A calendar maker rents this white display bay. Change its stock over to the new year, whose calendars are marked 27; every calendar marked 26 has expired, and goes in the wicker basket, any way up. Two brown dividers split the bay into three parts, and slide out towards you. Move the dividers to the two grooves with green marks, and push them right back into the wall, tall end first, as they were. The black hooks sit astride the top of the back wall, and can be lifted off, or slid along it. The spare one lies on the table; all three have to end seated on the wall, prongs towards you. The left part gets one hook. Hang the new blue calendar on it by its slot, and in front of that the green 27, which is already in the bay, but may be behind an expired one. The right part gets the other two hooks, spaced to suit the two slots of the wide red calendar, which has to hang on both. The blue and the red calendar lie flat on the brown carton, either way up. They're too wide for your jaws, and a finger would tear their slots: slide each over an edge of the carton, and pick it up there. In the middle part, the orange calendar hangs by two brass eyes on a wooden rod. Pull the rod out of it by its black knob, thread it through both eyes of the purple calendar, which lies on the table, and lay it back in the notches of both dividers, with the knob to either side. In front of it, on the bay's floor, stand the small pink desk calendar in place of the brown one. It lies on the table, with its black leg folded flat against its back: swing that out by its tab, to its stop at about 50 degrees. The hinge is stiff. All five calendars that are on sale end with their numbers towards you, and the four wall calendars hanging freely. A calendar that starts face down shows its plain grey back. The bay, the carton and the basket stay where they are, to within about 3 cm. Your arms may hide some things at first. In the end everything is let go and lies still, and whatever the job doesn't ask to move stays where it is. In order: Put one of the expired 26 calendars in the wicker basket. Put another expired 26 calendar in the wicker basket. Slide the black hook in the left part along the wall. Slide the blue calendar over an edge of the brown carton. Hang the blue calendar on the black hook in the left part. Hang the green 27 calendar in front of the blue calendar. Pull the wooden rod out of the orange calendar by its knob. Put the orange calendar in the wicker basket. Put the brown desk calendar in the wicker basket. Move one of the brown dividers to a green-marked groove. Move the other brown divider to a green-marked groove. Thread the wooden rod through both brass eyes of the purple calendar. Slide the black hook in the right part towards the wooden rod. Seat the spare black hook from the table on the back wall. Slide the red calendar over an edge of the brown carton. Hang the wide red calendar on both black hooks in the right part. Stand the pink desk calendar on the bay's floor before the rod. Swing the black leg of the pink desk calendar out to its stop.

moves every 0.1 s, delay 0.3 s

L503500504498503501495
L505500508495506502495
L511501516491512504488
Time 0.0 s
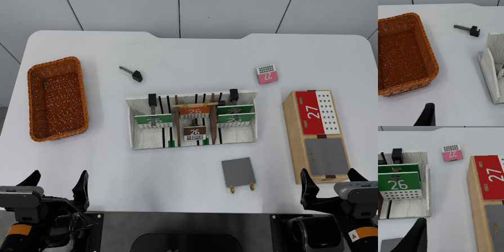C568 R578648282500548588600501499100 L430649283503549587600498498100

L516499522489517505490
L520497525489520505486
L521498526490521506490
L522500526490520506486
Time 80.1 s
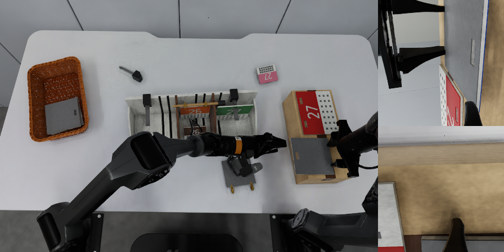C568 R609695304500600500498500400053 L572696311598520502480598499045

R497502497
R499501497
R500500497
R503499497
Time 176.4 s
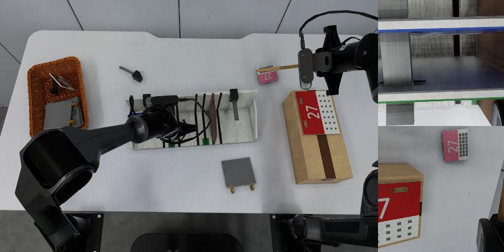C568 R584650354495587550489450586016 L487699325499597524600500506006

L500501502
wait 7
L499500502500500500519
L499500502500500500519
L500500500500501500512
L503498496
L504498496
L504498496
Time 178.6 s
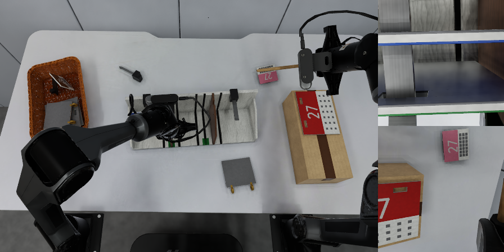C568 R584650354495587550489450586016 L486699326498597524600500506023

L499495497
L499488496
L503477494
L506470492500499502500
L520473494503499502500
L532479498506500502500
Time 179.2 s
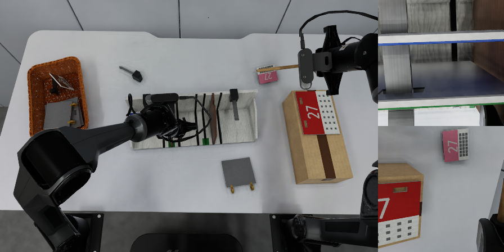C568 R584650354495587550489450586016 L487696325499597525600499505023

L538485501507499502500
L539490504508499503500
L538492505509498503500
L539493505510498503500
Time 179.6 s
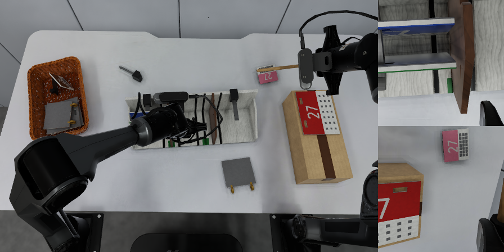C568 R584650354495587550489450586016 L497688323500596529600499503023

L527495505508498502500
L524496505508497501500
L522497506508497501500
L523497506508497501500
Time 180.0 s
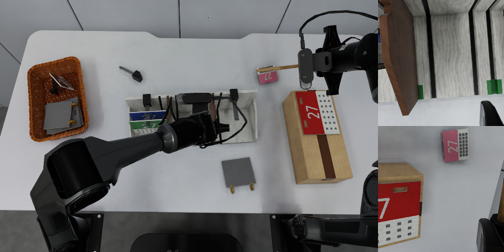C568 R584650354495587550489450586016 L511685323499592538600500502023

L520497505507497501500
L515497505506497501500
L511498505505498501500
L506499505504498501500
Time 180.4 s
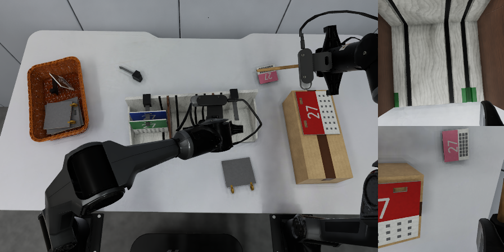C568 R584650354495587550489450586016 L519684324499589545600499503023

L502503506503498501500
L500505507502498501500
L500507508
L501508509
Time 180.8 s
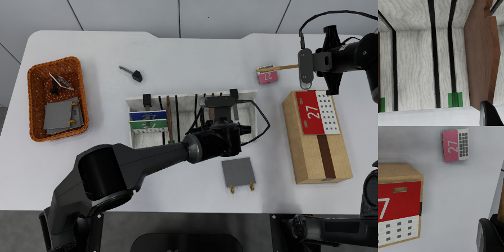C568 R584650354495587550489450586016 L522684324500587548600499503023

L502508510502498500500
L501505510502498500500
L501502509502498499500
L501500508
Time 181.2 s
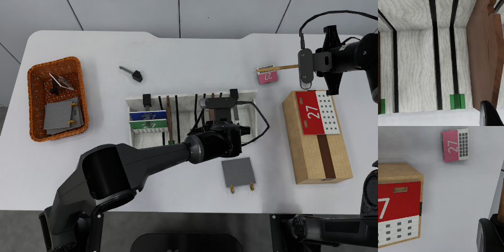C568 R584650354495587550489450586016 L522687325498587548600501504023

L501500508
L501500508
L500500507
L500500506
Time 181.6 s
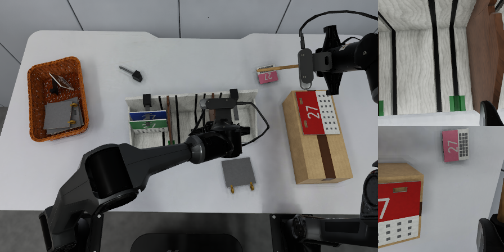C568 R584650354495587550489450586016 L522687325498587549600500504023

L500500504
L500500502
hold
hold
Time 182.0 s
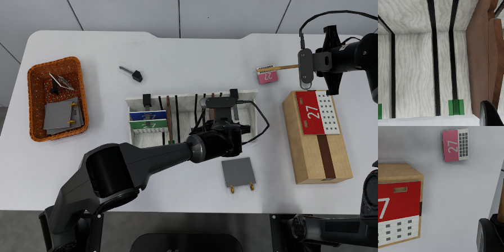C568 R584650354495587550489450586016 L522687326498587550600500505023

hold
L500504503
L500508506500499500500
L500512509
L500513509501498500500
L500511507
L500509505
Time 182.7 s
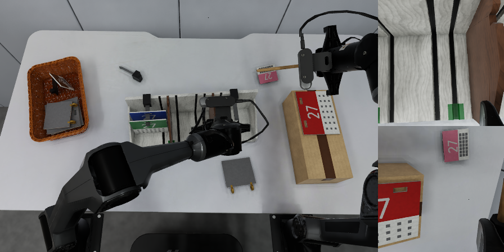C568 R584650354495587550489450586016 L522689328497587550600500506023

L500507505
L500507505
L499507504
L500507504
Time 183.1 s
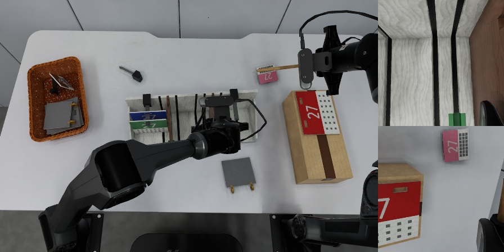C568 R584650354495587550489450586016 L522693330497586551600500507023

L500507504
L500505502
L500502501
hold
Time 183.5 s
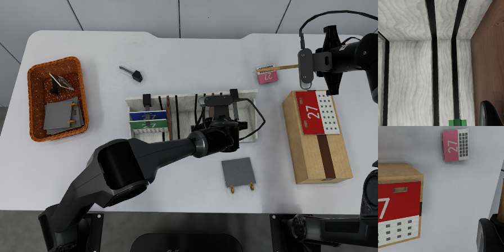C568 R584650354495587550489450586016 L522695332497586551600500507023

hold
L500500500500500500477
L500500500500500500477
L500500500500500501491
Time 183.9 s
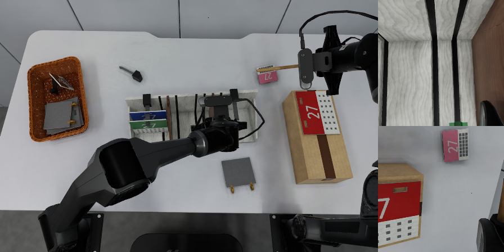C568 R584650354495587550489450586016 L522696332497586551600500507023

L500500500500500500495
L500500500500500500495
L500500500500500500495
hold
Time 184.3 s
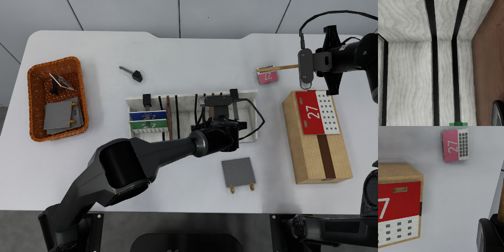C568 R584650354495587550489450586016 L522696332497586551600500507006

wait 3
L500499498
L500499495
L500498491
L499497488
L499494486
L500492484
L501488486
L500485488
L499484490501500500495
L498485491
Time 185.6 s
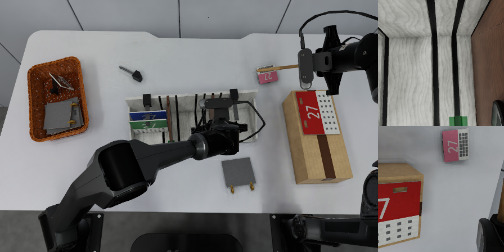C568 R584650354495587550489450586016 L522695330497586551600500507006

L492491492
L488496493
L489498494
L491499496
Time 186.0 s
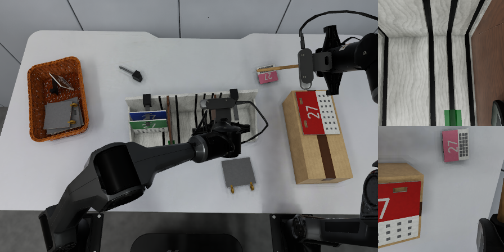C568 R584650354495587550489450586016 L523691328498585552600498506006

L491499497
L490500498
L492499499
L493499499501501500495
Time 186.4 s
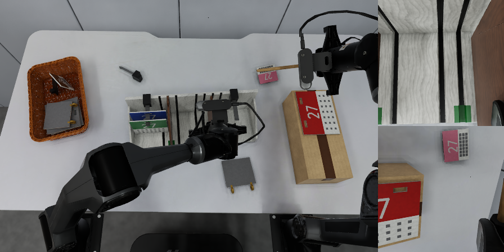C568 R584650354495587550489450586016 L519692327496586552600500507006

L492499499
L494498499
L496498499
L497497499
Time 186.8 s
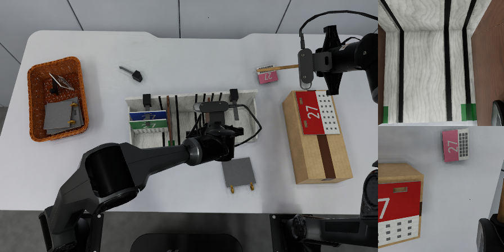C568 R584650354495587550489450586016 L518692326496585552600500507006

L497497499
L497497499
L497496499
L498497500
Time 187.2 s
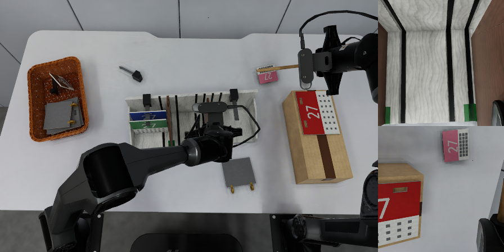C568 R584650354495587550489450586016 L517693326496585552600500507006

hold
hold
hold
hold
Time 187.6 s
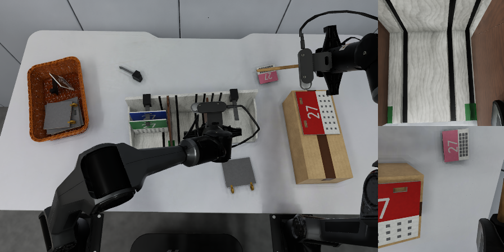C568 R584650354495587550489450586016 L517692326497585552600500506006

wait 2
L500502500
L500503500
L499506501
L499508501
L498508501501499500495
L498508501
L497508500
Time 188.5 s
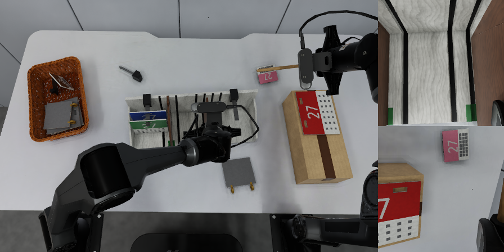C568 R584650354495587550489450586016 L517692326497585553600500506006

L497507500
L496507500
L496506500
L497505500
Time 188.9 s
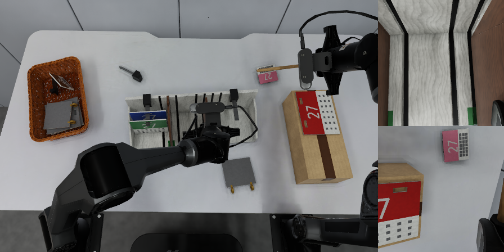C568 R584650354495587550489450586016 L516693327497584554600499506006

L497504500
L497504500
L498505501
L499504502
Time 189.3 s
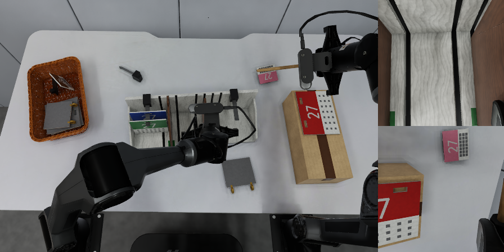C568 R584650354495587550489450586016 L515694327498584554600499506006

L500504502
L501503503
L502503505
L502503506
L502502507
L502502507
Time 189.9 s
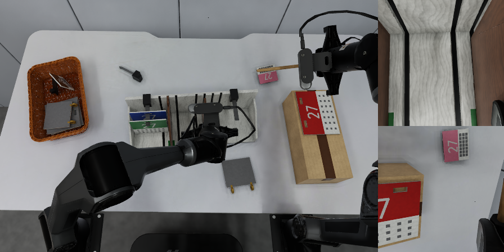C568 R584650354495587550489450586016 L515695328498584554600499506006

L502502507
L502502507
L501503506
L502503505497499500495
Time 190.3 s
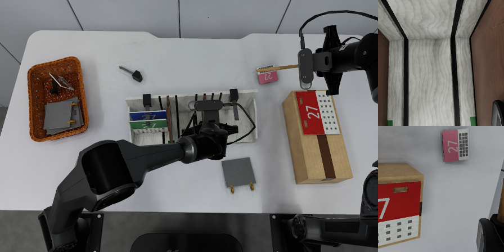C568 R584650354495587550489450586016 L515695330498584554600499506006

L502504506496499500495
L502504506496499500495
L501505506
L500505505
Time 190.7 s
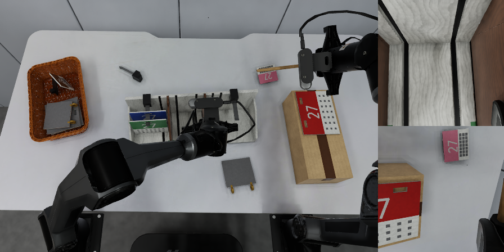C568 R584650354495587550489450586016 L516694331497585552600499506006

L500504504
L500503504
L500503504
L500503504
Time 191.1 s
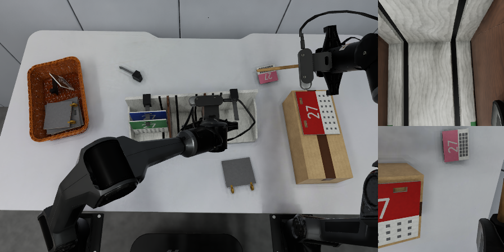C568 R584650354495587550489450586016 L516695332497586551600500506006

L500503504
L500503504
L500503504
L500503504
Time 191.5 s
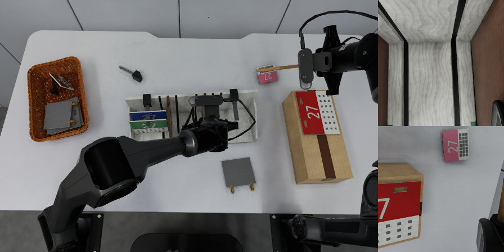C568 R584650354495587550489450586016 L516695332497586551600500506006

L500503504
L500503504
L500503504
L500503504
L500503504500500499519
L500503504500500499519
L500503503500500500512
L502501498
L503500496
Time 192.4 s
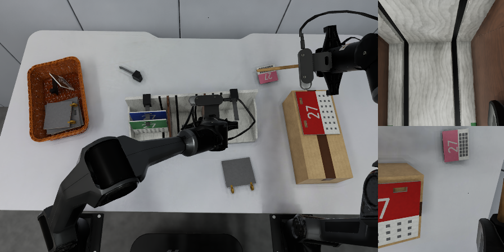C568 R584650354495587550489450586016 L515696333497586550600500507023

L502499496
L502499496
L502500497
L501500498
hold
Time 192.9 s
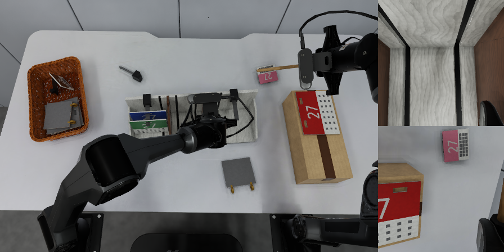C568 R584650354495587550489450586016 L515696334497586550600499507023

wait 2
L500494497
L500489493
L500479488500501500500
L500471483
L502476481499507499509
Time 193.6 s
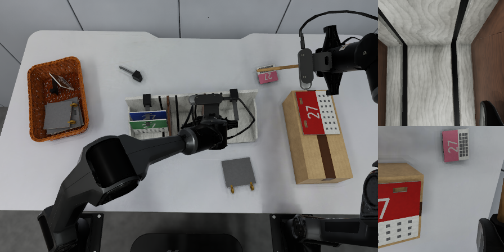C568 R584650354495587550489450586016 L516695333498586551600499506023

L505485480499513499509
L508496480499519499514
L513502478498522498510
L516505477499523497514
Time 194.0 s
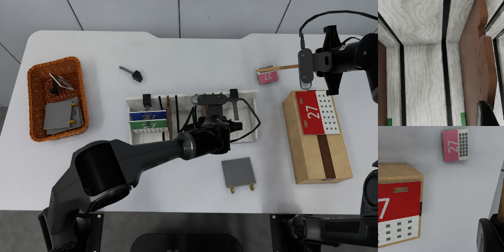C568 R584650354495587550489450586016 L517687328502585552600499499031

L518505477499524497510
L518507476499524497513
L517507477500524497509
L516509477500524496514
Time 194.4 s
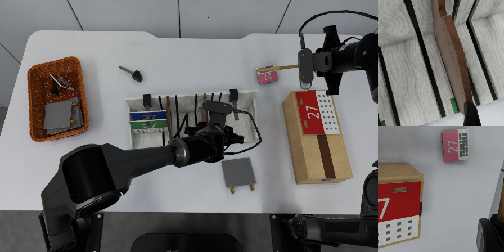C568 R584650354495587550489450586016 L522688321516586549596497474050

L515509479501524495510
L514509481502524495513
L513509482502524495510
L511509484503524495514
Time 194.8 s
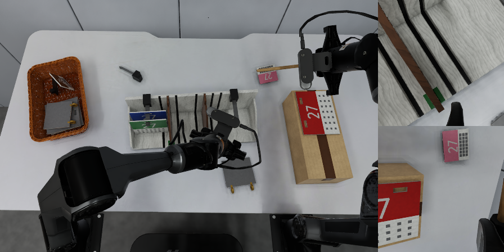C568 R584650354495587550489450586016 L527692314531585542586494449068

L509510487503524495510
L507512488503523495513
L504514490503523495509
L502517488503523495508
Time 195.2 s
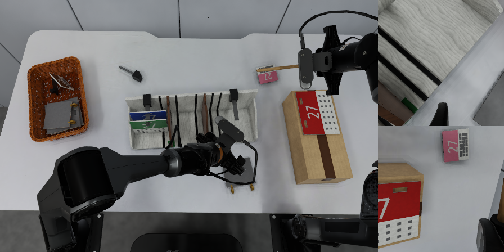C568 R584650354495587550489450586016 L532695308547582533567492426086

L502519487503523494505
L502520486503523494500
L503521485503522493500
L504520485502518494500
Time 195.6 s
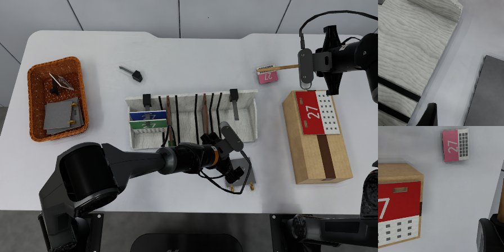C568 R584650354495587550489450586016 L534699304559578522544492411099

L504518487502515495500
L504515490501511496500
L503513491500508497500
L500509495500505498500
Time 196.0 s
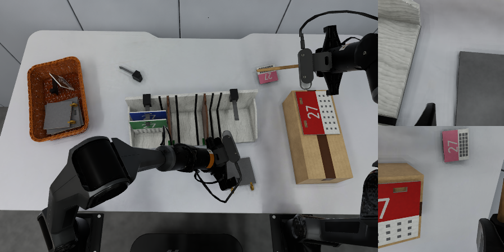C568 R584650354495587550489450586016 L536705299568573510522494403099

L501507499
L503506501
L504507502
L506505503
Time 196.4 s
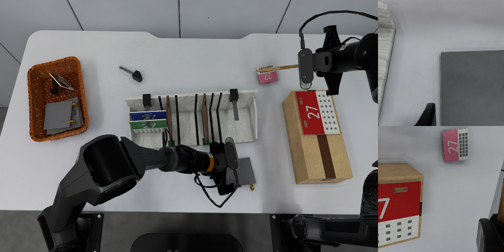C568 R584650354495587550489450586016 L537709297569572505513494401099

L507504504499499498500
L506502504498498498500
L505500503498498498500
L503499502499498498500
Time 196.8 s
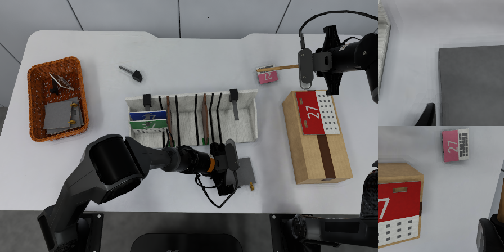C568 R584650354495587550489450586016 L538712297569572505512495401099

L502498502498498498500
L502498502499498498500
L502498501498498498500
L501499501
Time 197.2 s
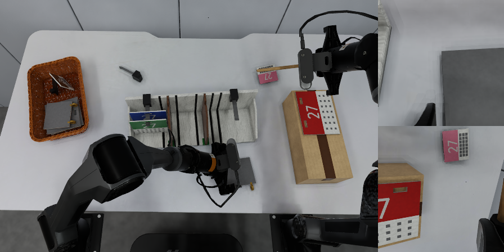C568 R584650354495587550489450586016 L539712297569572505512495401099

hold
hold
hold
hold
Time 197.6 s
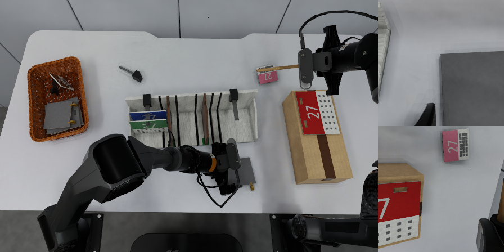C568 R584650354495587550489450586016 L540712297570571505513494401099

hold
L500501501
L501502501
L503503501
L505503502
L507504502
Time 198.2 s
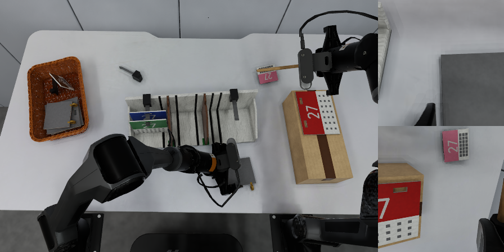C568 R584650354495587550489450586016 L539712297570571504513493401099

L508505502
L508505502
L508505502
L508505501
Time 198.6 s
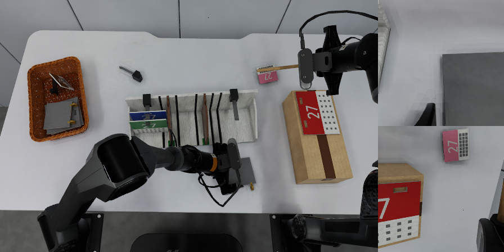C568 R584650354495587550489450586016 L541714298570571504514493401099

L508504500
L508504499
L508504499
L505503498
